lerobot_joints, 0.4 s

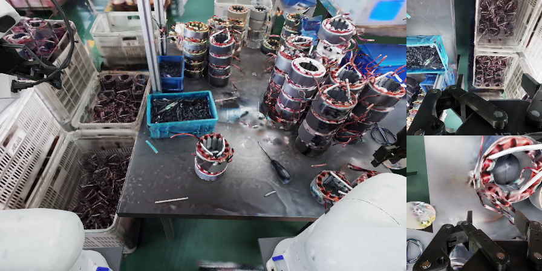R joints 31 -48 -87 -145 -59 122 -21, 260 -651 125, 1 0 -100, -14 99 0, 67. L joints 1 -62 9 -161 5 126 3, 349 356 383, 45 -3 -89, -1 100 -4, 88. Camera -105 -1 719, 65 -6 -76, -6 -100 3
{"right_j1.pos": 31.0, "right_j2.pos": -47.6, "right_j3.pos": -86.9, "right_j4.pos": -144.5, "right_j5.pos": -59.2, "right_j6.pos": 122.4, "right_j7.pos": -21.1, "right_grip.pos": 76, "left_j1.pos": 0.8, "left_j2.pos": -62.1, "left_j3.pos": 9.2, "left_j4.pos": -160.7, "left_j5.pos": 4.6, "left_j6.pos": 125.8, "left_j7.pos": 3.3, "left_grip.pos": 100}

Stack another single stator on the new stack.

{"right_j1.pos": 24.4, "right_j2.pos": -48.4, "right_j3.pos": -85.3, "right_j4.pos": -146.5, "right_j5.pos": -60.1, "right_j6.pos": 121.5, "right_j7.pos": -24.6, "right_grip.pos": 77, "left_j1.pos": 0.8, "left_j2.pos": -62.1, "left_j3.pos": 9.2, "left_j4.pos": -160.7, "left_j5.pos": 4.6, "left_j6.pos": 125.8, "left_j7.pos": 3.3, "left_grip.pos": 100}
